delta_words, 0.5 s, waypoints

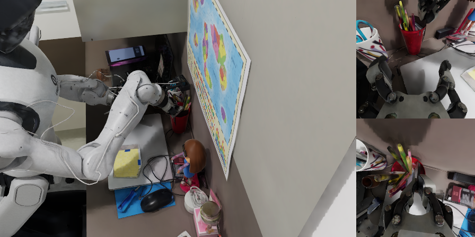R 8 975 952, 56 78 28, 44 0 -90, 4. L -125 1018 1007, 95 17 -24, -25 0 -97, 108. Camera 1118, 0 73 68, 100 -1 0

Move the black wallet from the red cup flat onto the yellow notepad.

R left 28 up 124 near 20 tipaway 8 tipright 17 close 4 L open 1
